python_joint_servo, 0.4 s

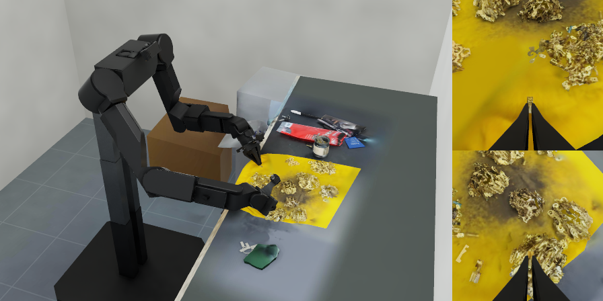R joints -48 19 36 -45 -31 47 35, 606 -135 33, 39 58 -71, 83 -56 0, 4. L joints 10 -12 -10 93 17 -17 -56, 473 141 13, 63 -33 -70, -47 -88 -1, 3. Camera 899 -1475 1213, -27 78 -56, 94 33 0
right.servo_j([-0.841, 0.329, 0.633, -0.778, -0.543, 0.817, 0.618])
right.gripper.move(0.004)
left.servo_j([0.180, -0.209, -0.177, 1.620, 0.290, -0.288, -0.972])
left.gripper.move(0.003)

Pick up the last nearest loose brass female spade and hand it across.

right.gripper.move(0.000)
left.servo_j([0.183, -0.207, -0.174, 1.642, 0.299, -0.290, -1.001])
left.gripper.move(0.000)
